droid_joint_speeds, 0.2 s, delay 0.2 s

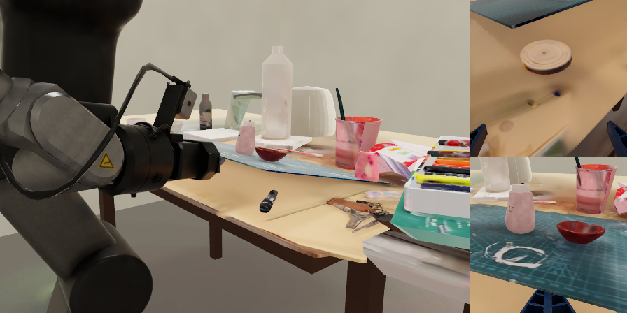R joints 55 -24 17 -114 17 -36 -73, 179 -153 69, 90 41 -17, 41 -91 0, 0. L joints 57 39 -13 -101 -17 -48 68, 94 228 15, 78 -53 -33, -56 -83 0, 94. Camera -142 -729 222, 51 83 -22, 85 -52 0

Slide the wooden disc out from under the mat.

[0.01, 0.00, 0.01, 0.00, 0.00, 0.01, 0.00, 1.00, -0.13, -0.03, -0.09, -0.17, -0.05, 0.31, -0.06, 0.08]
